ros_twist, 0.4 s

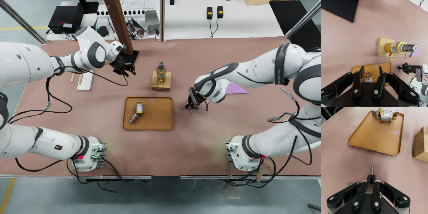R 295 -184 17, -16 48 -86, 95 30 0, 12. L 445 220 225, 0 -40 -91, 1 -91 40, 52. Camera -53 17 935, 35 1 -94, -1 -100 -1

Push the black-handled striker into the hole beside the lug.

right_twist: {linear: {x: 0.000, y: 0.000, z: -0.001}, angular: {x: 0.00, y: 0.00, z: 0.00}}
right_gripper: {position: 0.000}
left_twist: {linear: {x: 0.000, y: 0.000, z: 0.000}, angular: {x: 0.00, y: 0.00, z: 0.00}}
left_gripper: {position: 0.052}
